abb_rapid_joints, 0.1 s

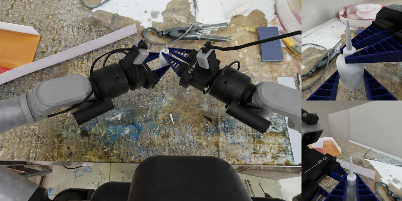R joints -60 -79 49 -131 -5 10 -7, 435 -1 230, 55 83 0, 83 -55 -1, 17. L joints -111 85 -101 -128 11 9 -3, 434 1 182, 53 -79 -31, -84 -55 -3, 43. Camera 150 4 725, 27 7 -96, 2 -100 -7
T_ROB_R: MoveAbsJ [-60.0,-79.4,49.2,-131.2,-4.7,10.4,-7.0], vmax, fine, tool0;
T_ROB_R: g_MoveTo 16.6;
T_ROB_L: MoveAbsJ [-111.2,84.6,-100.6,-128.3,11.2,8.9,-2.5], vmax, fine, tool0;
T_ROB_L: g_MoveTo 43.2;

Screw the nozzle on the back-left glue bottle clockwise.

T_ROB_R: MoveAbsJ [-60.8,-77.1,49.3,-134.1,-4.5,20.3,-7.1], vmax, fine, tool0;
T_ROB_R: g_MoveTo 0.0;
T_ROB_L: MoveAbsJ [-112.4,83.0,-100.4,-130.8,13.1,18.0,-4.1], vmax, fine, tool0;
T_ROB_L: g_MoveTo 0.0;
